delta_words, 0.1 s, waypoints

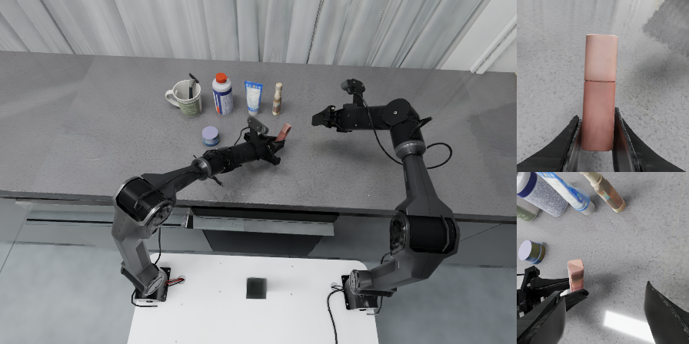R 198 618 508, -56 67 48, 82 51 25, 55. L 76 724 506, 73 39 56, 64 -14 -75, 20. Camera 795, 2 88 48, 100 -2 0

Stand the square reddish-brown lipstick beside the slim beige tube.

R left 23 up 14 near 7 tipnear 1 ccw 4 tipleft 5 close 1 L right 15 up 26 away 9 tipaway 2 cw 5 tipright 4 close 20
